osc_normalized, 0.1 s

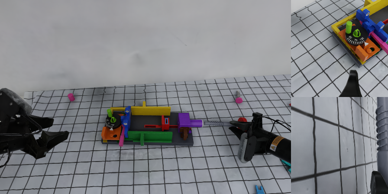R 378 -250 47, 78 45 -43, 50 -5 87, 16. L 276 275 207, 60 -49 -63, -63 -78 0, 59. Camera 24 39 577, 69 2 -72, -1 -100 -4

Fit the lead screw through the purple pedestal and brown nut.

[-0.002, 0.018, 0.001, 0.005, -0.003, 0.015, 1.00, 0.000, 0.000, 0.000, 0.000, 0.000, 0.000, -0.19]
